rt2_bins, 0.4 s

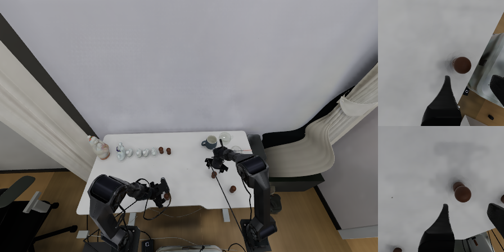R 343 -180 114, 0 1 -100, -48 -88 -1, 61. L 201 152 105, 17 -31 -94, -90 -43 -2, 62. Camera -54 11 1057, 63 -3 -78, -5 -100 1

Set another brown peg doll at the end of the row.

0 128 128 128 128 128 128 98 134 117 96 127 132 128 97
